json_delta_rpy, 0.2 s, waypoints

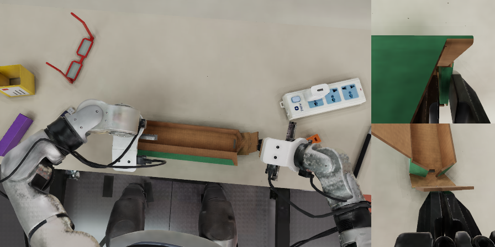R 265 -149 43, 22 69 -69, 96 -6 26, 0. L 256 122 24, 6 -1 -100, -3 100 -1, 9. Camera 132 -12 852, 19 3 -98, 14 -99 0

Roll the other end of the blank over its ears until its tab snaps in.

{"right": {"position": {"x": -3.2, "y": -1.2, "z": -2.1}, "rotation": {"roll": -11.1, "pitch": -18.6, "yaw": 23.0}}, "left": {"position": {"x": 0.0, "y": 0.1, "z": 0.1}, "grip": 0.00}}
